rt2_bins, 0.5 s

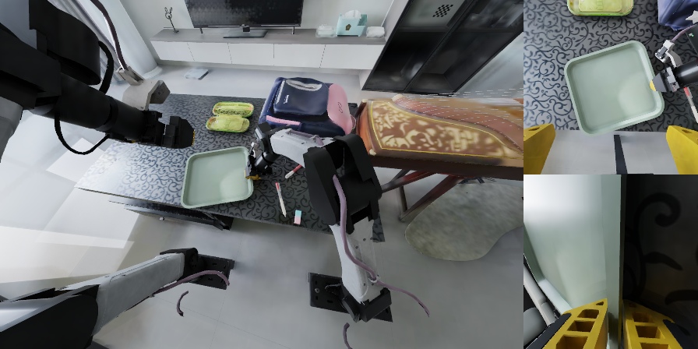R 343 116 21, -22 57 -79, 20 -77 -61, 9. L 280 266 304, 48 -2 -88, -3 -100 1, 94. Camera 62 -8 551, 48 13 -87, 14 -99 -7

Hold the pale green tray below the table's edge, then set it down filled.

0 116 111 131 126 128 124 255 128 128 128 128 128 128 0
